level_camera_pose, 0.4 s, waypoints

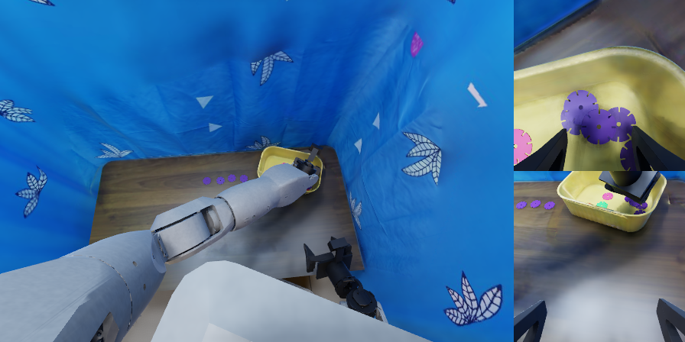R 196 806 98, -26 57 78, 96 11 24, 88. L 196 932 404, 20 87 45, 88 3 -47, 52. Base. Head 20 66. Camera 968, 0 92 39, 100 0 0
R549702275474557578596511524088 L549733351520587545588503453052 B500500500 E500500

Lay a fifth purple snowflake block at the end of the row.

R549702275474558577596511524090 L549733352520587545588504453058
